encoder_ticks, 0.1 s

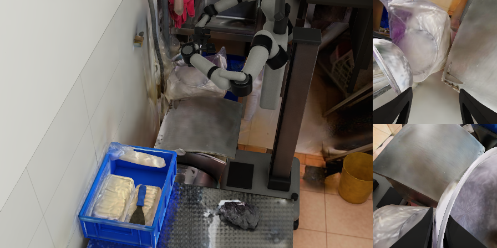R joints -58 72 -66 -106 31 -25 -64, 409 -115 242, -17 77 -62, 90 38 22, 9. L joints -50 67 -38 -123 8 -34 -77, 403 69 320, -11 -50 -86, -33 83 -44, 54. Torso joints 600. Base. Camera 115 1875 1627, 13 -72 -69, -98 -18 0
1394,2865,1293,843,2399,1759,1321,9,1478,2816,1615,649,2142,1659,1174,54,600,0,0,2048

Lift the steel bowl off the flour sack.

1403,2855,1306,839,2272,1667,1370,0,1473,2816,1619,649,2142,1653,1172,54,600,0,0,2048
